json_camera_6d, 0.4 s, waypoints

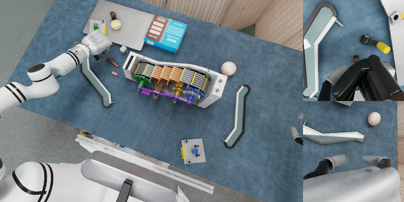R 447 69 535, -24 -32 92, 31 -92 -25, 29, tips 3 97 123, -8 125 146, -14 81 85, -30 80 74, -46 82 66. L -207 -202 770, 9 32 94, 63 -75 19, 22, tips 8 98 120, 27 118 144, 22 86 74, 40 82 70, 57 84 62. Camera 751, 1 -25 -97
{"right": {"position": [0.447, 0.069, 0.535], "rotation": [-0.922, -0.224, -0.316, 0.308, -0.919, -0.246], "gripper": 0.029, "thumb": [0.003, 0.097, 0.123], "index": [-0.008, 0.125, 0.146], "middle": [-0.014, 0.081, 0.085], "ring": [-0.030, 0.080, 0.074], "little": [-0.046, 0.082, 0.066]}, "left": {"position": [-0.207, -0.202, 0.770], "rotation": [-0.773, -0.574, 0.268, 0.627, -0.754, 0.193], "gripper": 0.022, "thumb": [0.008, 0.098, 0.120], "index": [0.027, 0.118, 0.144], "middle": [0.022, 0.086, 0.074], "ring": [0.040, 0.082, 0.070], "little": [0.057, 0.084, 0.062]}}

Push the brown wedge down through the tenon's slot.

{"right": {"position": [0.447, 0.069, 0.535], "rotation": [-0.922, -0.223, -0.316, 0.307, -0.919, -0.247], "gripper": 0.034, "thumb": [0.003, 0.097, 0.123], "index": [-0.008, 0.124, 0.146], "middle": [-0.014, 0.081, 0.085], "ring": [-0.030, 0.080, 0.074], "little": [-0.046, 0.082, 0.067]}, "left": {"position": [-0.197, -0.190, 0.810], "rotation": [-0.778, -0.543, 0.314, 0.614, -0.763, 0.203], "gripper": 0.029, "thumb": [0.007, 0.098, 0.120], "index": [0.027, 0.118, 0.143], "middle": [0.022, 0.086, 0.074], "ring": [0.040, 0.082, 0.070], "little": [0.057, 0.084, 0.062]}}
